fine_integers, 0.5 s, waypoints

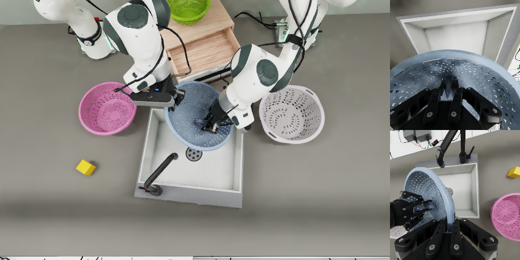R 495 -84 299, 16 11 -98, -13 -98 -13, 12. L 528 36 211, 5 -44 -90, 97 -20 15, 35. Camera 843 23 1026, -34 -3 -94, 1 100 -4
49472,-8414,29874,-30020,2159,-2372,1190,52760,3590,21109,21424,16933,-3423,3481

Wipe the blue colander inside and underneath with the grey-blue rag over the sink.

49602,-8377,30253,-29926,2171,-2419,0,47638,-860,22797,21435,17027,-3482,1
